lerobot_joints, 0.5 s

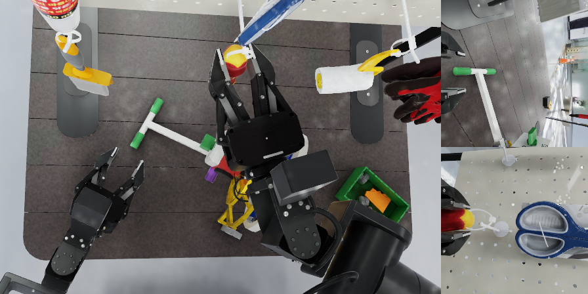R joints -41 -11 61 -89 -42 14 -45, 604 98 361, 96 28 -5, 28 -96 3, 30. L joints -11 39 -45 -72 40 -7 -4, 511 224 53, 80 -42 -42, -47 -88 -1, 42. Camera 446 212 856, 12 -19 -98, -1 -98 19
{"right_j1.pos": -40.8, "right_j2.pos": -11.0, "right_j3.pos": 61.2, "right_j4.pos": -89.0, "right_j5.pos": -41.7, "right_j6.pos": 14.0, "right_j7.pos": -44.5, "right_grip.pos": 28, "left_j1.pos": -10.7, "left_j2.pos": 39.2, "left_j3.pos": -45.4, "left_j4.pos": -71.8, "left_j5.pos": 40.0, "left_j6.pos": -7.4, "left_j7.pos": -4.2, "left_grip.pos": 39}

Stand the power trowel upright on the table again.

{"right_j1.pos": -42.9, "right_j2.pos": -10.5, "right_j3.pos": 62.9, "right_j4.pos": -85.0, "right_j5.pos": -43.1, "right_j6.pos": 11.4, "right_j7.pos": -43.4, "right_grip.pos": 9, "left_j1.pos": -10.7, "left_j2.pos": 39.2, "left_j3.pos": -45.4, "left_j4.pos": -71.8, "left_j5.pos": 40.0, "left_j6.pos": -7.4, "left_j7.pos": -4.2, "left_grip.pos": 39}
